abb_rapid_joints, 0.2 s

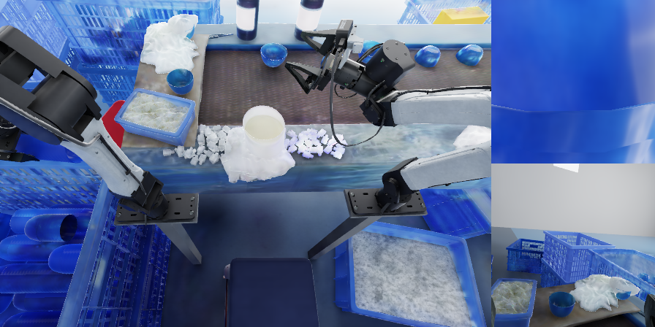R joints 30 71 26 57 -34 -1, 262 -47 287, 42 89 18, 88 -44 15, 97. L joints 71 95 78 -71 14 -10, 135 580 128, 23 -6 -97, 96 -15 24, 86. Camera -245 108 665, 49 -5 -87, -4 -100 3
T_ROB_R: MoveAbsJ [30.1,70.6,26.2,57.2,-33.9,-1.3], vmax, fine, tool0;
T_ROB_R: g_MoveTo 97.1;
T_ROB_L: MoveAbsJ [71.3,95.2,77.5,-71.3,13.9,-9.6], vmax, fine, tool0;
T_ROB_L: g_MoveTo 86.4;

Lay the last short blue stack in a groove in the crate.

T_ROB_R: g_MoveTo 98.2;
T_ROB_L: MoveAbsJ [77.3,100.5,79.7,-73.1,11.5,-3.5], vmax, fine, tool0;
T_ROB_L: g_MoveTo 72.4;
